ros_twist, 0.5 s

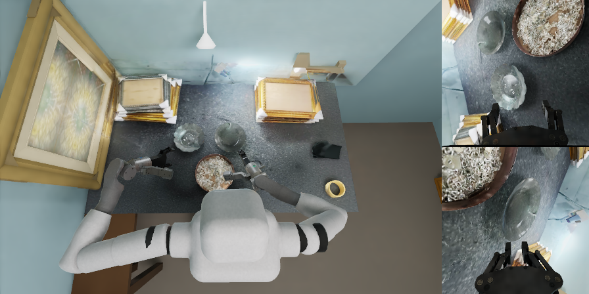R 394 -70 101, 72 26 -65, 56 34 76, 18. L 351 278 198, 38 -55 -74, -77 25 -58, 72. Camera 58 34 1259, 31 0 -95, -2 -100 -1

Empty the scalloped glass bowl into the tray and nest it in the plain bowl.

right_twist: {linear: {x: 0.037, y: 0.118, z: 0.044}, angular: {x: 0.06, y: 0.04, z: 0.40}}
right_gripper: {position: 0.019}
left_twist: {linear: {x: 0.000, y: 0.000, z: 0.000}, angular: {x: 0.00, y: 0.00, z: 0.00}}
left_gripper: {position: 0.072}
